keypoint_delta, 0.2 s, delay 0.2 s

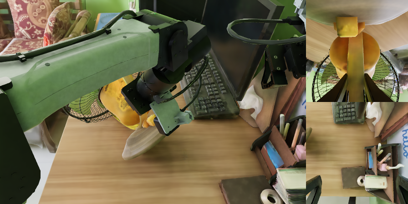R 253 255 336, -3 89 45, 100 2 3, 98. L -35 358 406, -30 81 51, -73 15 -67, 21. Camera 560, -1 67 74, 100 1 0

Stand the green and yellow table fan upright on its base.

L518535492470465524439476496
